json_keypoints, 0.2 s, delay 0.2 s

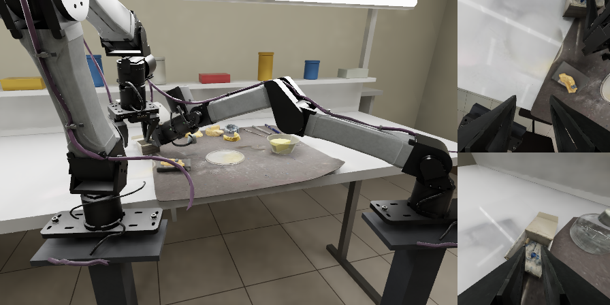R 426 306 45, 52 73 -44, 82 -57 0, 22. L 229 301 108, 13 9 -99, 57 -82 0, 49. Camera -441 113 337, 93 -6 -37, -7 -100 0
{"right": {"points": [364.0, 217.8, 98.6, 408.6, 317.8, 45.3, 443.0, 293.7, 45.5]}, "left": {"points": [212.7, 290.0, 226.5, 248.4, 272.2, 108.2, 209.2, 329.0, 107.9]}}

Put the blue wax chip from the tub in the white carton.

{"right": {"points": [350.4, 190.5, 159.9, 394.9, 288.5, 102.6, 429.4, 263.9, 103.1]}, "left": {"points": [212.7, 290.0, 226.5, 248.7, 271.7, 108.2, 208.9, 329.5, 107.9]}}
